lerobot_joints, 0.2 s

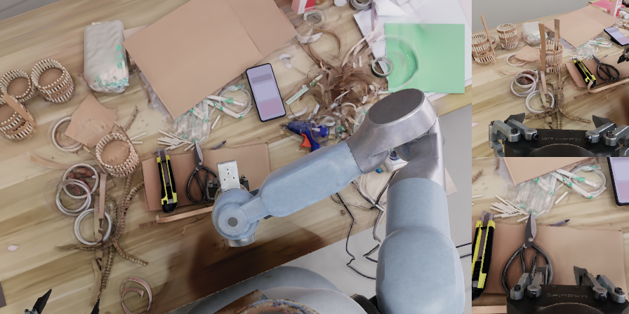R joints -4 54 -75 108 116 20 76, 398 -122 55, 44 -14 -89, -30 -95 0, 40. L joints 119 -46 -59 -123 -28 15 32, 295 282 185, 60 -48 -64, -62 -78 1, 103. Camera 106 4 1322, 25 -13 -96, -47 -88 0
{"right_j1.pos": -3.6, "right_j2.pos": 54.3, "right_j3.pos": -74.9, "right_j4.pos": 107.8, "right_j5.pos": 116.1, "right_j6.pos": 20.0, "right_j7.pos": 75.5, "right_grip.pos": 39, "left_j1.pos": 119.1, "left_j2.pos": -46.2, "left_j3.pos": -58.6, "left_j4.pos": -122.6, "left_j5.pos": -28.4, "left_j6.pos": 15.4, "left_j7.pos": 32.2, "left_grip.pos": 100}

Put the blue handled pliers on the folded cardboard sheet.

{"right_j1.pos": -3.3, "right_j2.pos": 48.3, "right_j3.pos": -76.0, "right_j4.pos": 111.5, "right_j5.pos": 115.4, "right_j6.pos": 18.9, "right_j7.pos": 73.0, "right_grip.pos": 39, "left_j1.pos": 119.1, "left_j2.pos": -46.2, "left_j3.pos": -58.6, "left_j4.pos": -122.6, "left_j5.pos": -28.4, "left_j6.pos": 15.4, "left_j7.pos": 32.2, "left_grip.pos": 100}
